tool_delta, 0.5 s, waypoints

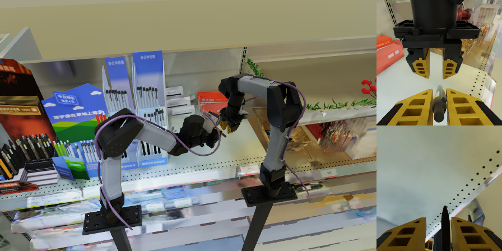R 176 742 828, -13 99 -8, 66 3 -75, 22. L 126 698 772, 71 28 65, 68 0 -73, 9. Camera 1004, 0 66 76, 100 0 0

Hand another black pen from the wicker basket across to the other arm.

R569440511515529513501 L507483471500493503491
